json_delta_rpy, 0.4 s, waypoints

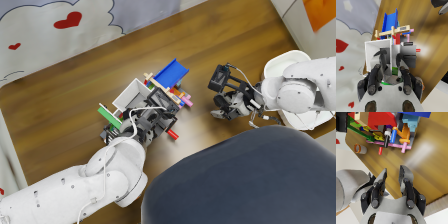R 305 -182 157, 25 61 -75, 59 -71 -38, 33. L 357 3 241, 52 -44 -73, -85 -37 -38, 24. Camera 179 25 1030, 20 -9 -98, -42 -91 0

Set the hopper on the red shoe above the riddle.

{"right": {"position": {"x": -22.3, "y": -39.4, "z": -9.1}, "rotation": {"roll": -8.4, "pitch": 0.0, "yaw": 7.4}}, "left": {"position": {"x": -9.4, "y": 8.7, "z": 25.5}, "rotation": {"roll": -0.9, "pitch": 0.6, "yaw": -1.0}}}
